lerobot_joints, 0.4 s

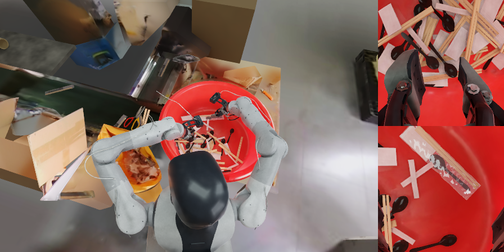R joints 34 -66 -66 -65 35 -29 26, 635 -209 164, 47 41 -78, 71 -70 6, 122. L joints -21 -61 18 -100 -16 -4 -43, 434 -37 199, 22 -52 -82, -93 -36 -1, 38. Camera -103 20 1257, 50 -3 -87, -6 -100 0
{"right_j1.pos": 33.8, "right_j2.pos": -66.3, "right_j3.pos": -66.4, "right_j4.pos": -65.0, "right_j5.pos": 34.5, "right_j6.pos": -29.1, "right_j7.pos": 26.0, "right_grip.pos": 97, "left_j1.pos": -20.5, "left_j2.pos": -60.8, "left_j3.pos": 18.1, "left_j4.pos": -100.3, "left_j5.pos": -16.0, "left_j6.pos": -4.0, "left_j7.pos": -42.7, "left_grip.pos": 30}

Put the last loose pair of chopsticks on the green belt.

{"right_j1.pos": 26.6, "right_j2.pos": -67.6, "right_j3.pos": -63.1, "right_j4.pos": -58.5, "right_j5.pos": 31.4, "right_j6.pos": -29.6, "right_j7.pos": 23.6, "right_grip.pos": 97, "left_j1.pos": -14.7, "left_j2.pos": -63.9, "left_j3.pos": 16.2, "left_j4.pos": -100.6, "left_j5.pos": -10.2, "left_j6.pos": -7.1, "left_j7.pos": -38.2, "left_grip.pos": 31}
